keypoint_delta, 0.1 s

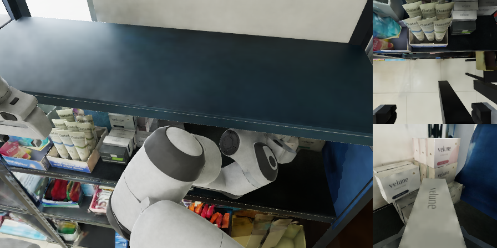R 309 715 632, 68 52 51, 60 0 -80, 28. L -423 526 459, 1 100 2, 98 -1 -18, 77. Camera 837, 0 71 70, 100 0 0

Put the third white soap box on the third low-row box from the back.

R531512524495489510492489526
